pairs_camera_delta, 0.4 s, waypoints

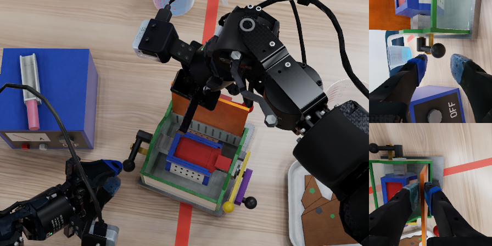R -1 -47 805, -33 19 92, 36 -88 31, 4. L -100 74 866, 69 -40 60, -17 72 68, 28. Camera 913, 0 -33 -94

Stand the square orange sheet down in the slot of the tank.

R: position x=+0 y=+3 z=+25 rotation rx=+0.4 ry=+0.0 rz=-0.1 grip=-4 | L: position x=-1 y=-1 z=+1 rotation rx=+0.0 ry=+0.1 rz=+0.0 grip=-1
